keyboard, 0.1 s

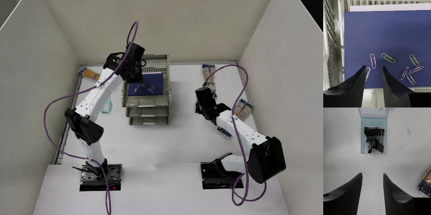R 212 827 481, 12 69 71, 99 -1 -15, 29. L -128 688 559, 2 79 61, 100 -5 3, 22. Camera 968, -1 86 50, 100 1 0

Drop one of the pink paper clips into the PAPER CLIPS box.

R> x1 L> f1 w1 x1
